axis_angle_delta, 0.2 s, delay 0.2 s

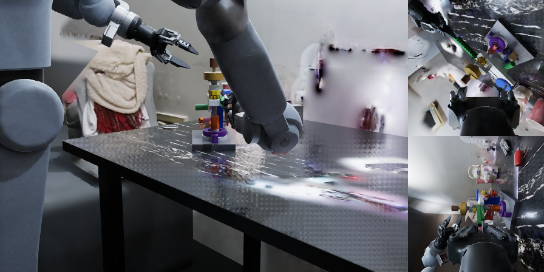R 452 -191 142, 39 92 -2, 2 -3 -100, 11. L 494 4 239, 69 -53 -48, 17 77 -61, 66. Camera -278 -1018 304, 61 76 -22, 78 -62 0

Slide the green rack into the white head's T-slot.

right position: 0.8 0.8 0.1; rotation: 0.06 0.06 -1.00 0.2; gripper: 0.0
left position: 0.0 0.0 0.0; gripper: 6.6
